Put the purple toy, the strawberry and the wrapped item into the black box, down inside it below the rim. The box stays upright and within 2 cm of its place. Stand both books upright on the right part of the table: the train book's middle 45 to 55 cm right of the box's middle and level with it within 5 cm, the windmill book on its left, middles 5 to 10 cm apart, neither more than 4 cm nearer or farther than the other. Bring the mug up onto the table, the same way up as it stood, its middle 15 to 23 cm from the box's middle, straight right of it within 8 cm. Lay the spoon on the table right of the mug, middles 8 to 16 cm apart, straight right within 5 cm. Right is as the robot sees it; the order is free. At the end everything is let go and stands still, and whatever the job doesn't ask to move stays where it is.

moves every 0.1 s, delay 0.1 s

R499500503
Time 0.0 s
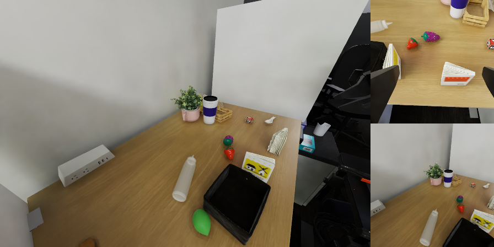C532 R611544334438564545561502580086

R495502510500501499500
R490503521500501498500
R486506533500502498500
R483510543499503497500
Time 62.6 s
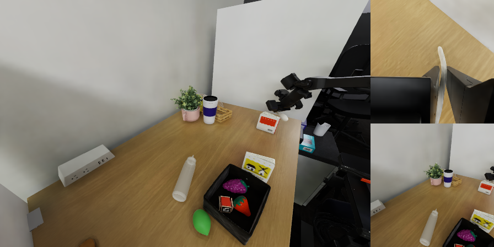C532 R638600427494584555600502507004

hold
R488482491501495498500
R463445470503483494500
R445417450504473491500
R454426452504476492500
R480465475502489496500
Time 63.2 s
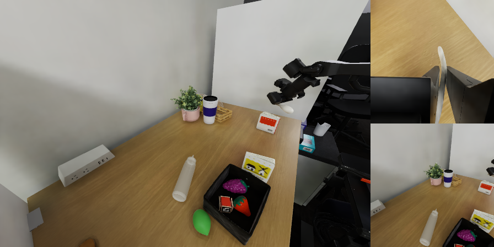C532 R624577414486582556595494532004

R498495494
R502504501
hold
hold
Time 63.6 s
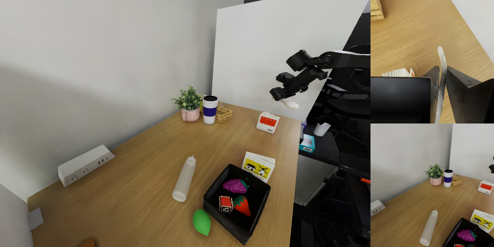C532 R622572410485582556593492536004

hold
R493503498500497499500
R475512492501489496500
R452524481503479493500
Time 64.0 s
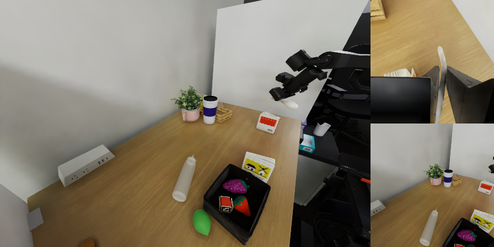C532 R620573409484582556592491539004

R433535469506470490500
R426541456508466488500
R427543446509464488500
R435542440509464488500
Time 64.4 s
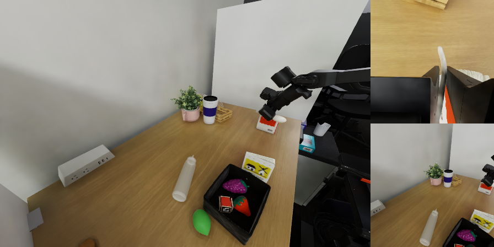C532 R595587394472580554566476571004

R448538440509468489500
R464529449508475492500
R479518467505484496500
R493506488502494498500
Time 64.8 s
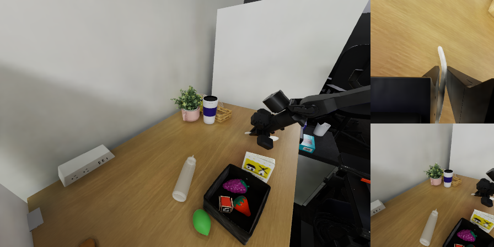C532 R577600373460578549531462587004

R500501499
hold
hold
hold
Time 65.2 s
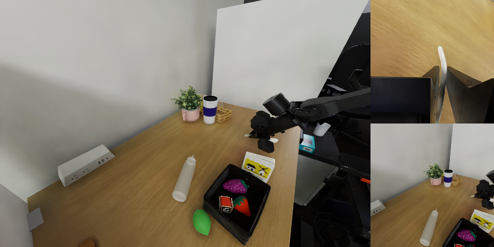C532 R576601370459578548526459588004

R500506500
R500512500
R500516500
R499516500
R500510500
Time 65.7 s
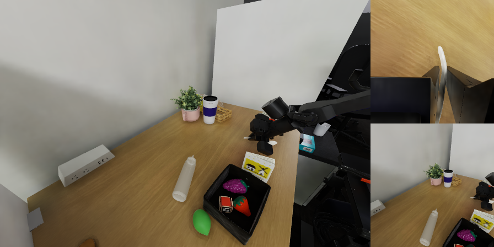C532 R576605370459578548526459588004

R500506500
R501506500
R500505500500499500530
R500502501500500500530
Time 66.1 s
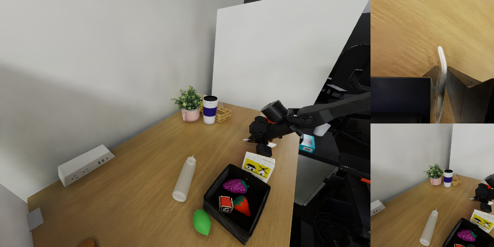C532 R576608370459577548526459588009

R500500500500500501521
hold
hold
hold
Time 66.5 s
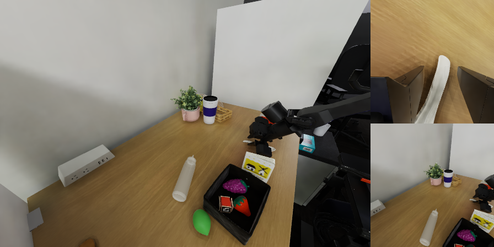C532 R576609370459577548526459588034

hold
hold
R502495497
R505491494
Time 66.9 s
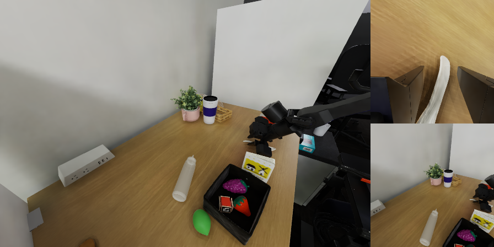C532 R576608370459577548526459588034

R507489492
R506490491
R506490492
R506489492
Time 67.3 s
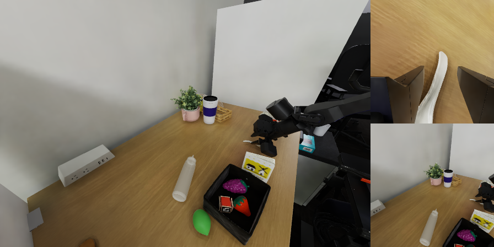C532 R578604367458577548526459588034

R506489492
R505492492
R506492493500500499506
R506490492500500499506
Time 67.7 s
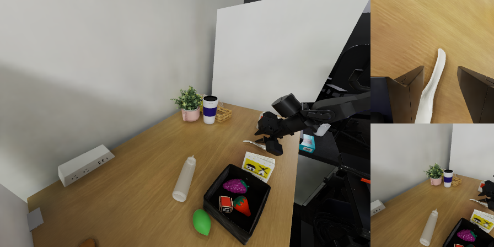C532 R581599364458577548526460588035

R506491494
R503496497
hold
hold
